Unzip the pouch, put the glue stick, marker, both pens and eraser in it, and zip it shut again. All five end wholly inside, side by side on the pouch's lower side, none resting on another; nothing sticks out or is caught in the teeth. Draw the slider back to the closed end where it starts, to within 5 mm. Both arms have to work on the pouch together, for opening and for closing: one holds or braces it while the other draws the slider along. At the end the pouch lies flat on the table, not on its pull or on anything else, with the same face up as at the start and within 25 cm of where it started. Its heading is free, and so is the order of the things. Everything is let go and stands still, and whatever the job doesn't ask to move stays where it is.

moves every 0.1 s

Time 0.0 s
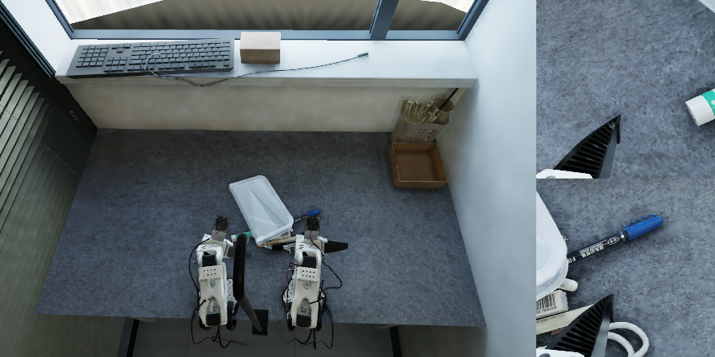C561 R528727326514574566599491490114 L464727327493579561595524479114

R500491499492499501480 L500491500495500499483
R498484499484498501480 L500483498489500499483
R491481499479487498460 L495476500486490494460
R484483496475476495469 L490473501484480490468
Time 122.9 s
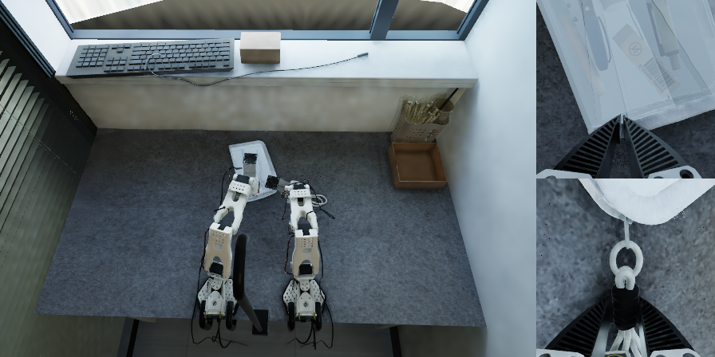C561 R518731362499590544530458586011 L488726362508596526599495488000

R494499489531512511490 L503510499501502500500
R492499489531510513490 L503509497499502501500
R492501489525507512490 L502506498
R493502490519505511490 L502503498
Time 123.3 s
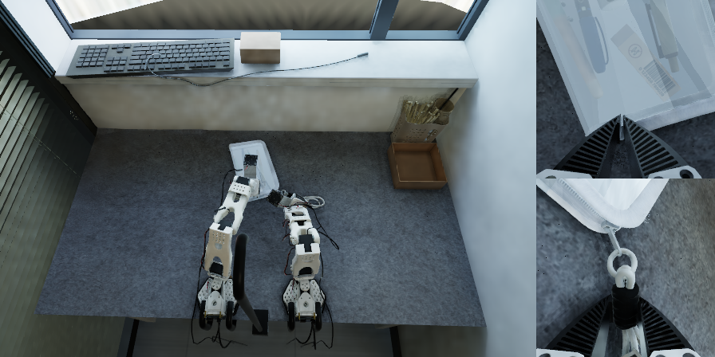C561 R517729360496561579551433554011 L489727363509596528599494488000

R495501493513503509490 L502503498
R496504493507501506490 L502503498
R498505495502500503490 L502504497
R498505496 L502503498
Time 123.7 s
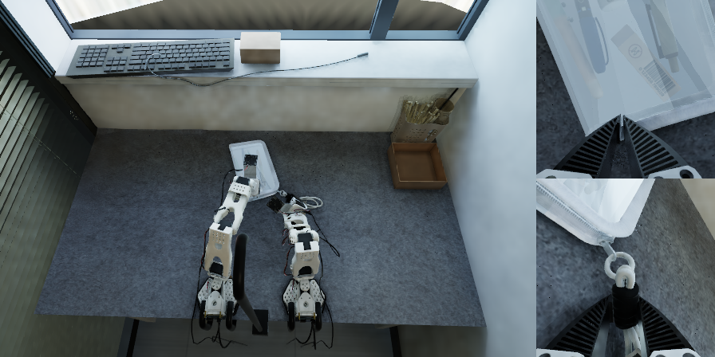C561 R516728359494549587558431543011 L489727363509596528599494488000

R499504496 L502503498
R499504497 L502503498
R499504497 L502503498
R498504497 L502503498
R498504497 L502503498
R499504496 L502503498
R499504497 L502504497
R499504497 L502503498
R498504497 L502503498
R499504497 L502504497
R499504497 L502503498
R498504496 L500505494497502501500
R498504497 L497507490495501502500
R492504496498497500490 L497507492495501502500
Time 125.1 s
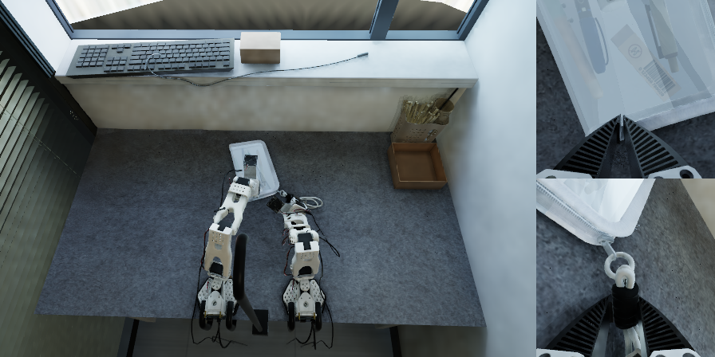C561 R516728359494550587558431544011 L489727363509595529599494488000

R486504495499494500490 L499506494496501501500
R481505494498492499490 L500506493496502501500
R479504495498491500490 L499506494496502501500
R480505494498491500490 L499506494496501501500
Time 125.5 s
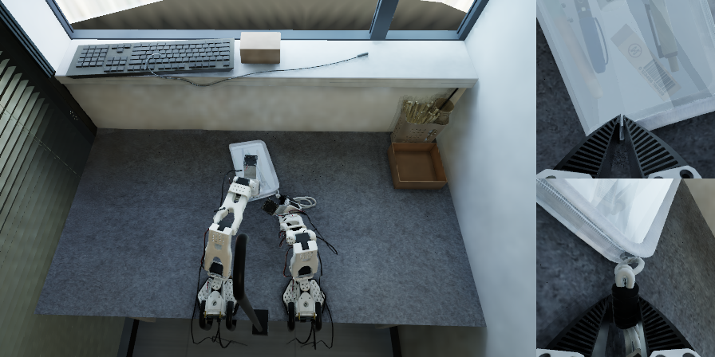C561 R510728358487550586554431549011 L489727363509595529599494487000

R479504495498491500490 L500506494496501501500
R478502495499491500490 L500506494496501501500
R476502494499490500490 L500506494496501501500
R477503494499490500490 L499506494496501501500
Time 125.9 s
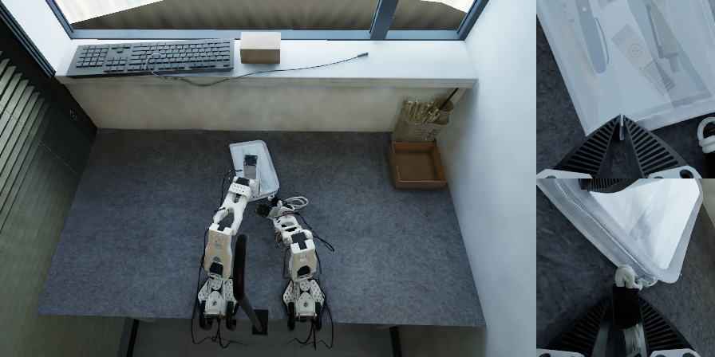C561 R503729357479550584549432554011 L489727363509595529599494487000

R477503494499490500490 L499506494496501501500
R475503494499490500490 L500506494496501501500
R475502494499490500490 L500505494496502501500
R475502493499490499490 L499506494496501501500
